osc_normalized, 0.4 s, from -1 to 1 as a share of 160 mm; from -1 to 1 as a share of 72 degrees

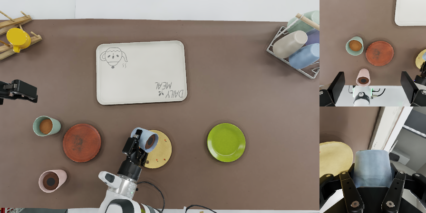R 431 56 78, 88 -31 -35, 44 31 84, 68. L 525 361 327, -12 -4 -99, 4 -100 3, 88. Camera 443 -1 862, 12 -1 -99, 0 -100 1

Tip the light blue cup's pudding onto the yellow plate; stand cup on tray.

[0.000, -0.003, -0.002, 0.000, 0.000, 0.000, 0.35, 0.000, 0.000, 0.000, 0.000, 0.000, 0.000, -1.00]
